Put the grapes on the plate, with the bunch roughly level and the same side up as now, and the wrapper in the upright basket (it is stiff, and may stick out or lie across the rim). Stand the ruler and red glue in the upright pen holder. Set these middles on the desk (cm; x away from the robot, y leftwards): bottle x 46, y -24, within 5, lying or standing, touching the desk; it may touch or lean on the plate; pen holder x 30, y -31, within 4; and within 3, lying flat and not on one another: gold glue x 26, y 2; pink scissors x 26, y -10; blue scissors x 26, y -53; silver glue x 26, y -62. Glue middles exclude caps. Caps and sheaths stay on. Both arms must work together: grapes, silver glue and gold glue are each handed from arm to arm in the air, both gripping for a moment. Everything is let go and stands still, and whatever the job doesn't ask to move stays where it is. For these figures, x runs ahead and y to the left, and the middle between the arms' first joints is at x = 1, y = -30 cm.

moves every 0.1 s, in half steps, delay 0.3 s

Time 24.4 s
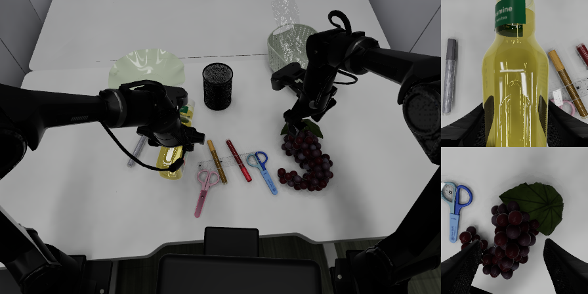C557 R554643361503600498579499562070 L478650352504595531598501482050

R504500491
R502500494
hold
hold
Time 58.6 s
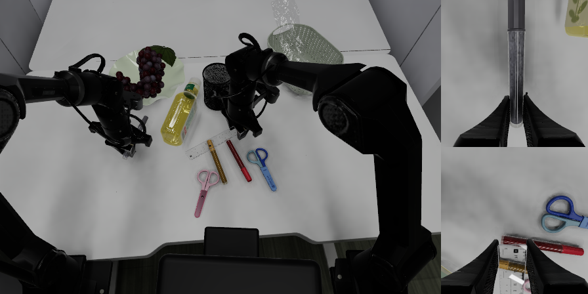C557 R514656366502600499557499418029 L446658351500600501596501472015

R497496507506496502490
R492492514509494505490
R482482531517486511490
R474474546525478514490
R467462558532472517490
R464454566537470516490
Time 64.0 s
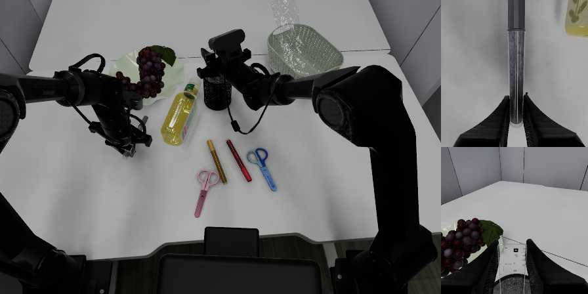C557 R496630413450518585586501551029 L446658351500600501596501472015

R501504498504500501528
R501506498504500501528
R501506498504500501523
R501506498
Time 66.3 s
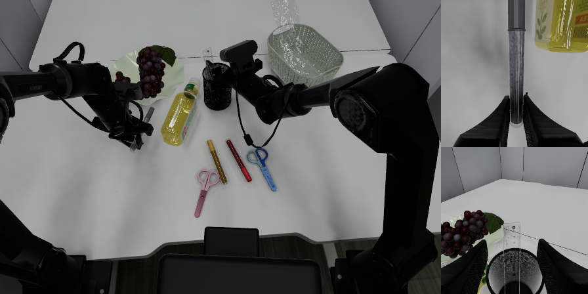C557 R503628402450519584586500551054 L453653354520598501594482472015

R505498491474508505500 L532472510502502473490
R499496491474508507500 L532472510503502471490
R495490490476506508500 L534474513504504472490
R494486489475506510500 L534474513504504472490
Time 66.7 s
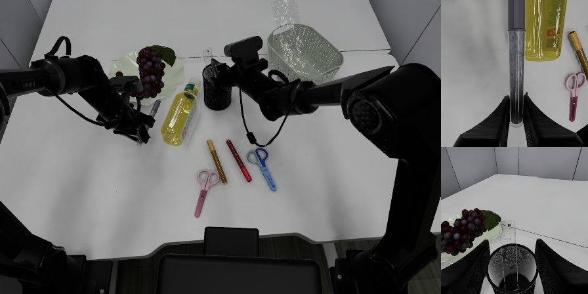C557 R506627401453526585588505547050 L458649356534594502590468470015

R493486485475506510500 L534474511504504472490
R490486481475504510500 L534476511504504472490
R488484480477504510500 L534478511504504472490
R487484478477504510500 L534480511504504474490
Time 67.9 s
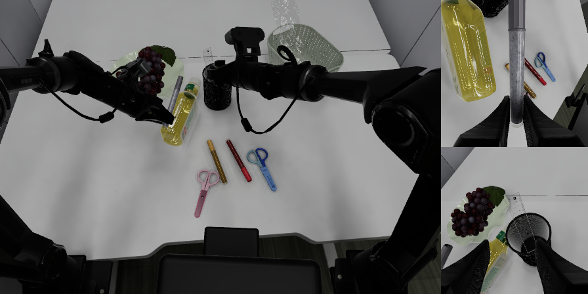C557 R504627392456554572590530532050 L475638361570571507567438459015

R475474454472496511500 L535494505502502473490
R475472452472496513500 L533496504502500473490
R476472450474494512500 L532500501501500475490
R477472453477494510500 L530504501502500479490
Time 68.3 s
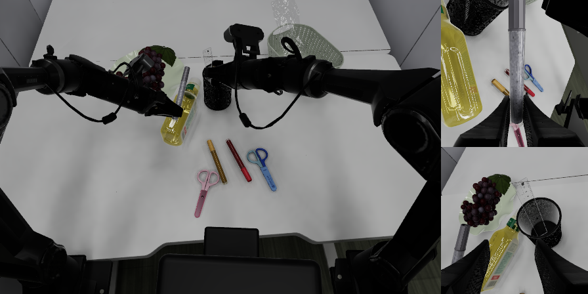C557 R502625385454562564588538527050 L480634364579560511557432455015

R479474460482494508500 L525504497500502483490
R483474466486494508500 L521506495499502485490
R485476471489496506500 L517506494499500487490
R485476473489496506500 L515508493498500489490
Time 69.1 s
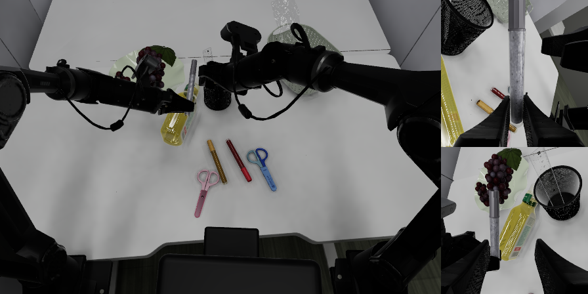C557 R498622375448570549585549521050 L487633367588545515546426451015

R487478482494498504500 L510506491497500492490
R490480488 L508506490496500494490
R491482490 L504506489495502496490
R495484492 L504508491495502496490
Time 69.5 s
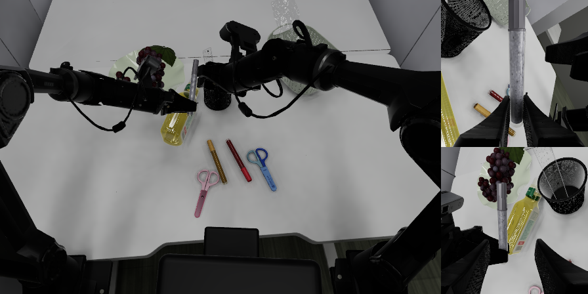C557 R497621373446571546584550520050 L488634368589542515544425451015

R494484493 L504508491495502496490
R494484493 L504508491495502496490
R496488494 L504506491
R497492497 L502502494
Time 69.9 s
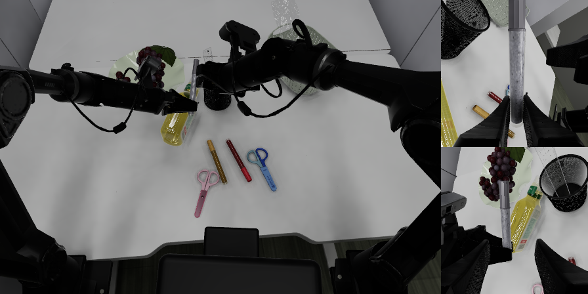C557 R497620372446571545584552519050 L489634368590541516543425451015

hold
hold
hold
hold
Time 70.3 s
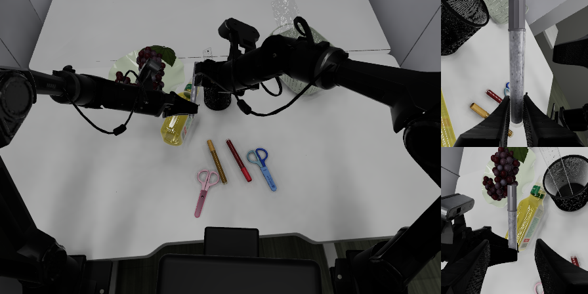C557 R496618371445571545583552520050 L489634367590540514542423452015

R494506504500500500488
R490514509500500500488
R478528517500500500493
R472540523
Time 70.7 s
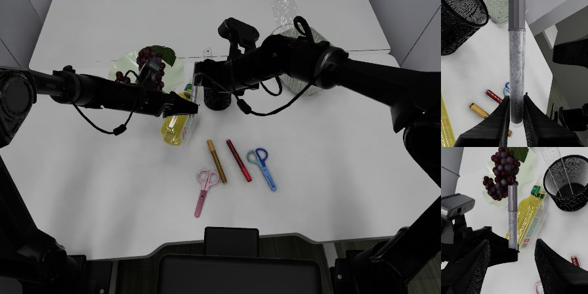C557 R496618371445571545583552520048 L489634366591540514542423452015

R474540524
R476532523
R479526522
R482522519
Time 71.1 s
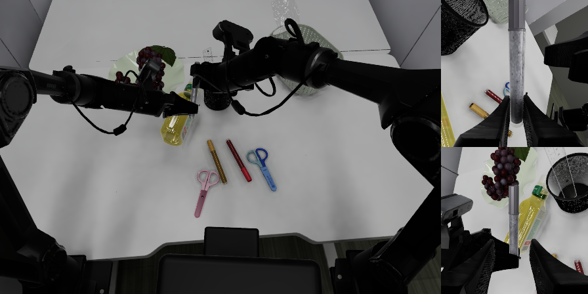C557 R493622373445571544583552520038 L489634366591540514542423452015

R485520518
R485518516
R489514513
R491514512
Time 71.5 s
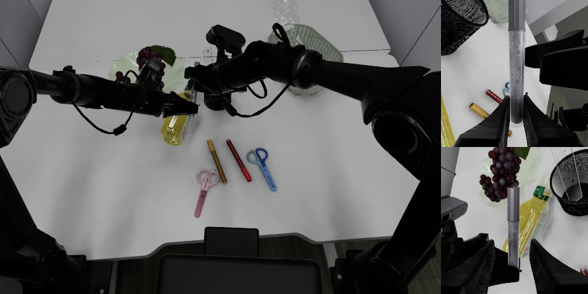C557 R490625376445571544583552520038 L489634366591540514542423452015

R491516514
R491516512
R492512510
R495510507
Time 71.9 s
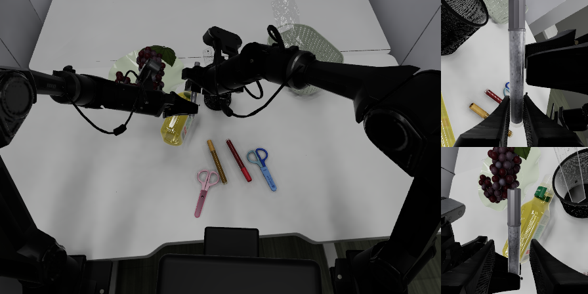C557 R489627377445571544583552520038 L489634366591540514542423452015

R497506507
R498506506
R498506506
R498506506
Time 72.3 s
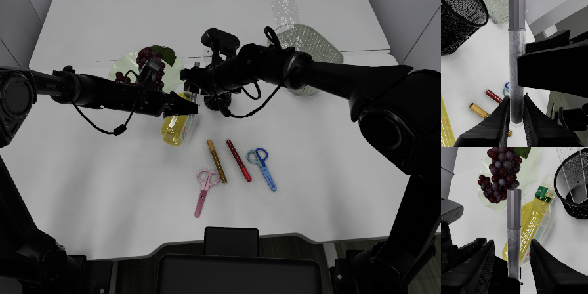C557 R488628377445571544583552520038 L489634366591540514542423452015

R498506506502502501461
R499504504500502500461
R499502502500502500476
R498500499500500500486
R498500499499502502486
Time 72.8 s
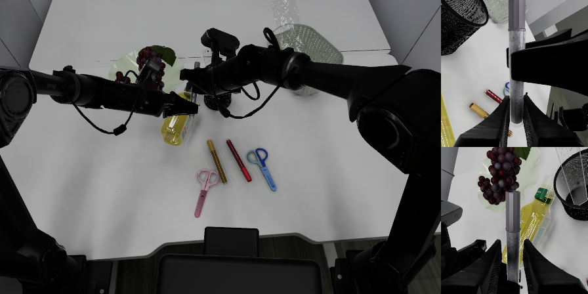C557 R488629378445571545583552520019 L489634366591540514542423452015

R500500500499502502486
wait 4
L500500500500500500522
L500500500500500500522
L500500500500500500517
R503504497
R503504497
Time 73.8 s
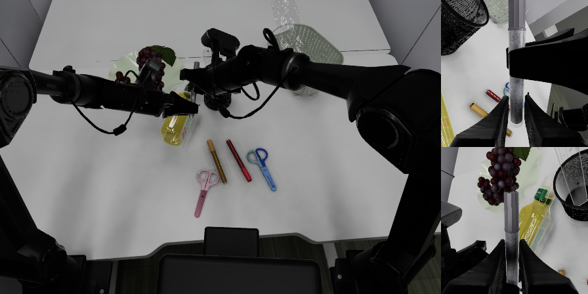C557 R487629378445570545583552520014 L489634366590540514542423452026

R503504499
R503502499
hold
hold
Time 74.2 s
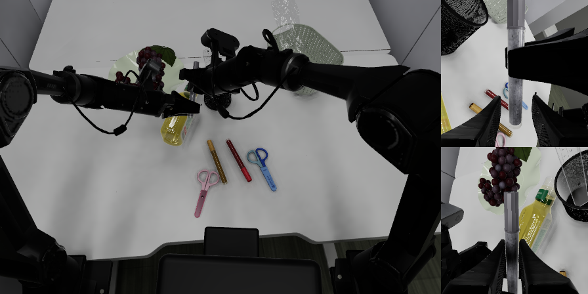C557 R487629378445570546583553519014 L489634366591540514542423452035

L491498501
L484494498
L468488494499500502500
R503500499 L455482489497502503500
R520510503500500496490 L461488474491506507500
R538518506497500490490 L475498460485510511500
R560528510497502486490 L494512453479512516523
R578530515498502482490 L508520452476514517523
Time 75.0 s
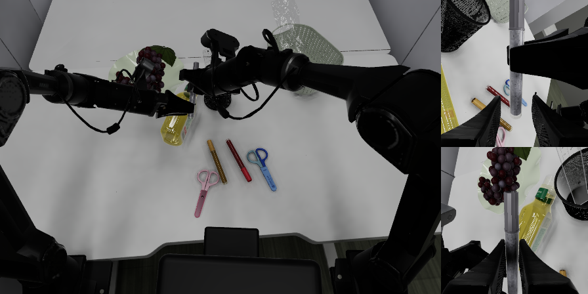C557 R487629378445570545583552519014 L485633365590541513542422453035

R576526514498502482490 L515520456479514516512
R579524511498502482490 L518520460483512517500
R581524505498502482490 L516518463485512518500
R587526503496502481490 L515520465485510518500
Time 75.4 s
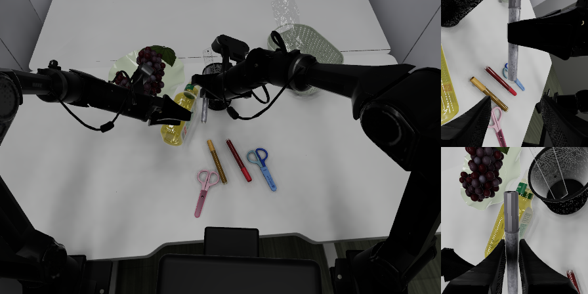C557 R496635379451576543587547516014 L484635358588548503545420460057

R567518504497500486490 L510514480490506515500
R568518500497500486490 L508514484492506516500
R574520496496500483490 L506516483493506519500
R584526494494500483490 L509520478491506522500
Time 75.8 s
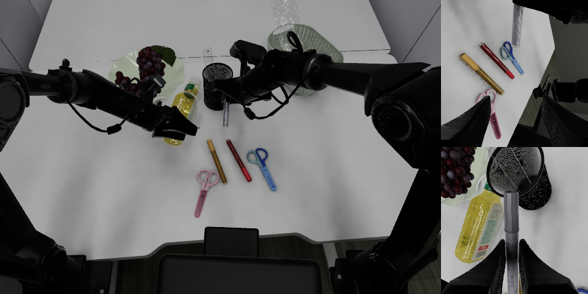C557 R509640379459582541591539513014 L486638350584554490548419466058

R568520496497500486490 L506516485495504518500
R569518494497500486490 L505516487495504518500
R573518489495500485490 L505516487495504519500
R580522486493500485490 L504518484494506521500
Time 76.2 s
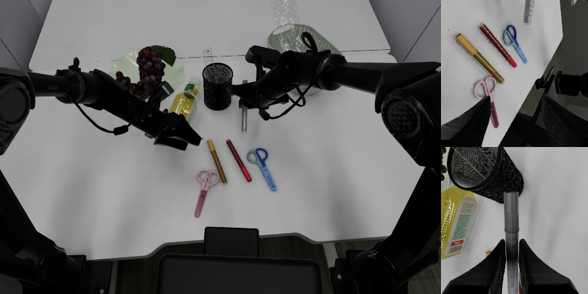C557 R520644378466586538594533510014 L488641345578560482554421470058

R585524479491502484490 L505520482495504524500
R587524475489502483490 L502520484495504524500
R587524473489500483490 L503520486497504525500
R565516480492500486490 L502514494499502519500
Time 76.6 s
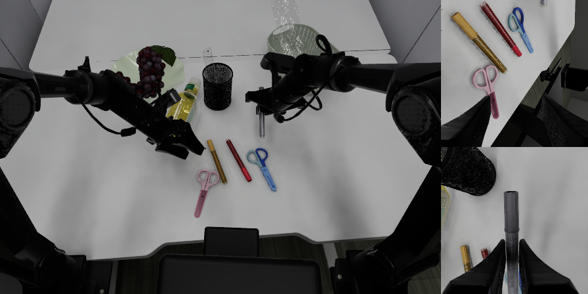C557 R531648376473590534596526508014 L489643341571566475560425472058

R565516476492500486490 L501516496502502518500
R569516471490500486490 L500516496501500520500
R577520465488500487490 L500518494500502522500
R581520460486500486490 L500518494501500524500
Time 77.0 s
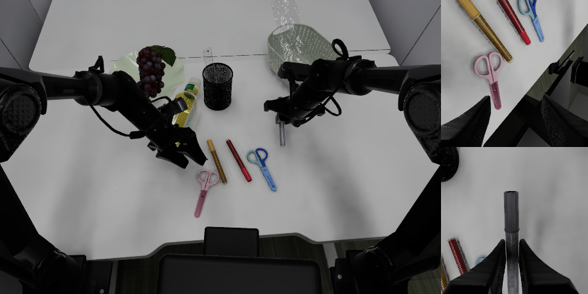C557 R543652372481594529598519505014 L489646336563572470567431474058

R579520455484500485490 L500518494502500522500
R578520453484500485490 L500518496504500523500
R559514463489500489490 L501514503504500517500
R558512460489500489490 L500512504506500517500
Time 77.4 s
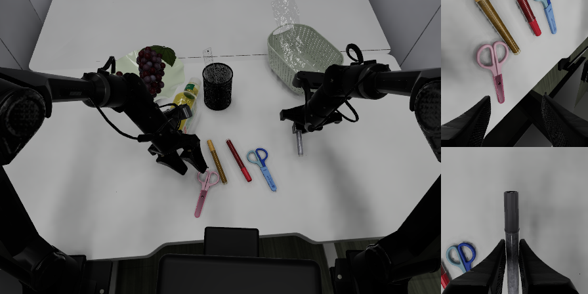C557 R555655366487597522599512503014 L489648333554578466574438475058

R563512453487500489490 L500514504508500518500
R569514447483500487490 L501516503507498520500
R570520441483500489490 L501516503508498524500
R567522438483500489490 L501516503510498525500
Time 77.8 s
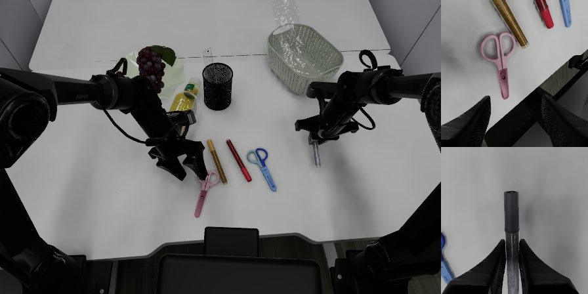C557 R565658359493599515600507501014 L488650330545582465580445474058

R552518447486498492490 L502514505511498521500
R538524463490498494490 L502516505513496522500
R527532474493498495490 L503516508514496525500
R516526485 L504510512513496518500
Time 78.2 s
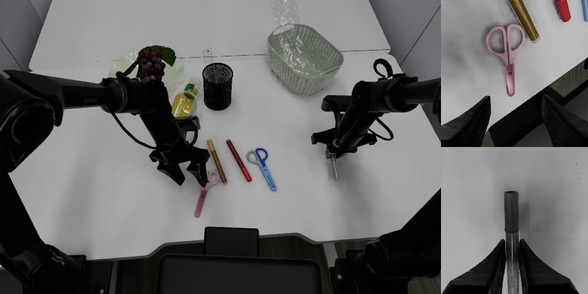C557 R575661350499600506600501500014 L488653327534588466586456473058

R511528494 L506508513515496516500
R507530498 L508510514519496518500
R506526500 L511510515523496519500
R504520500 L513508516524494520500
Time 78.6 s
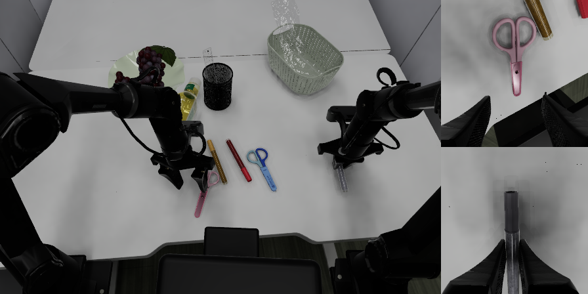C557 R579665346501600501600499500014 L487655326523592469591468472058

R504512500 L516506519525494518500
R504508500 L518504520526494516500
R505506498498500499518 L522502521527494513500
R505506498498500499518 L526500523530492511500
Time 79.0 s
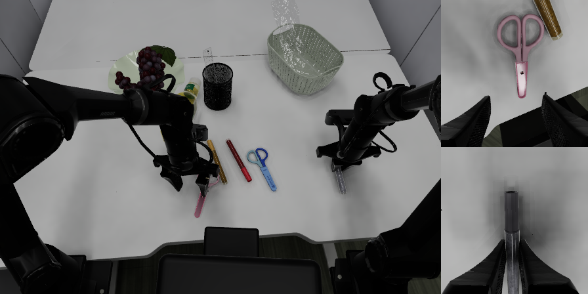C557 R579668346501600501600499500014 L487656325511596476594482471058

R505504498498500499514 L524498522524494505500
R504504500 L524496522523494502500
L526496521523496500500
L525496518520498499500
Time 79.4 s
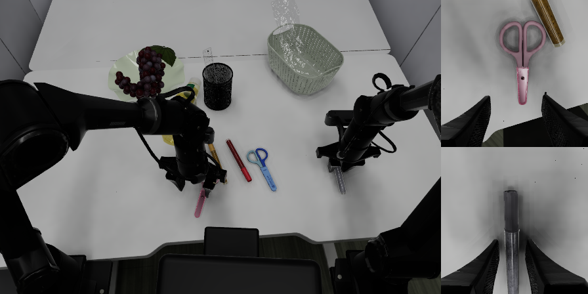C557 R579668346501600501600499500030 L489657325502599487596495472058

L523494519516498498500
L523494519514498497500
L521494517512498496500
L518496515510500495500
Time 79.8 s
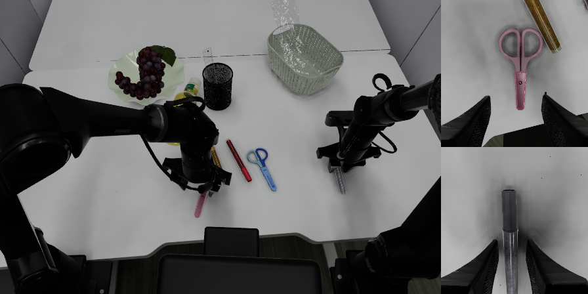C557 R579668345501600501600499500031 L491657326498600495596500474058

L516498515508500495500
L516498515507500494500
L516498515507500494500
L513498511506500496500
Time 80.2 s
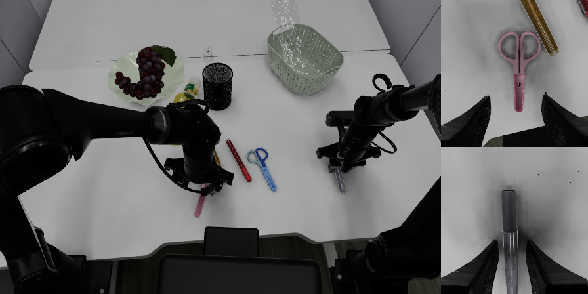C557 R579668345501600501600499500031 L491657326498600498597502474058

L508498507
L505498504
hold
hold
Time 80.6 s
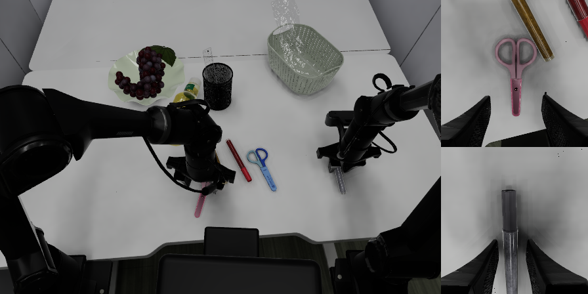C557 R579668345501600501600499500031 L493657327500600501597501475058

hold
hold
L499508502498500499480
L499516502498500499480
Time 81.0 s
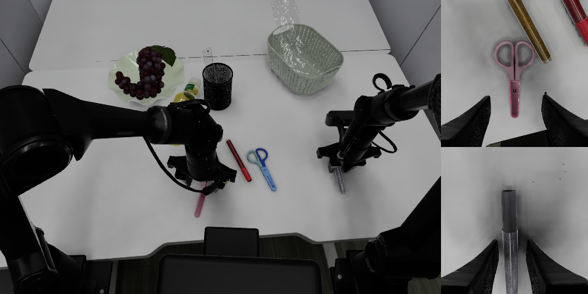C557 R579668345501600501600499500031 L493656328500600501597500475058

L499536502500500500489
L499552504
L495560502
L489562500
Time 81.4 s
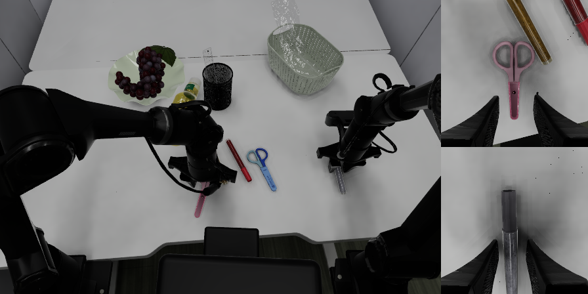C557 R579668345501600501600499500031 L494658328500600501597500475039

R500492500 L487546499
R500486500 L487530499
R500468500 L490516498
R498450499 L488508498
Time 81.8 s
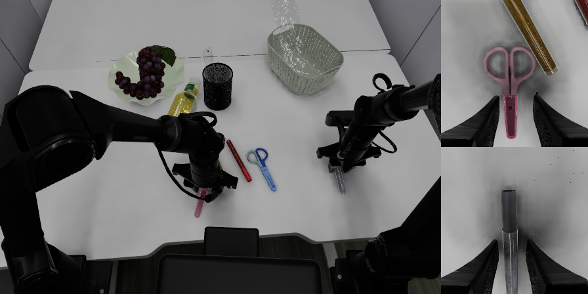C557 R579668345501600501600499500031 L495666328501600502597499474038

R488438504502498501500 L487506499
R480436507 L485506499
R458448514502494501527 L485506499
R439460520502490501527 L488506498
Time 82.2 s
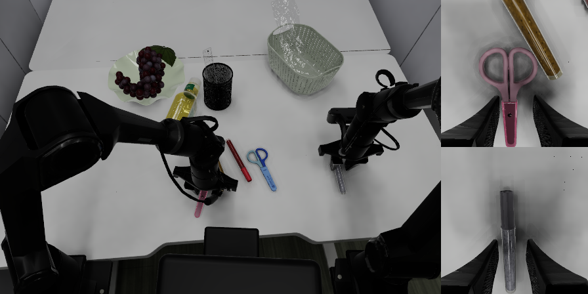C557 R580665346502600500600498500031 L495668328501600502597499474038

R419472521502490501514 L490504498497498503462
R410478521501490503500 L494502500497498501462
R436484512499494502500 L494502500499500502477
R434488505499494502500 L496500499499500502484
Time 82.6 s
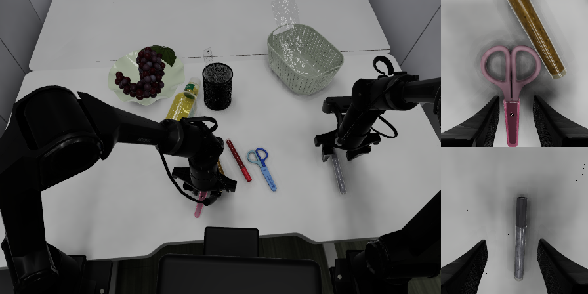C557 R574659349502600502600498504057 L494669328501600502597500474031

R424488503499494502500 L497498497499500502484
R434488500 L497498497499500502484
R428488498499494504500 L498488499
R420488497497492503500 L498478499
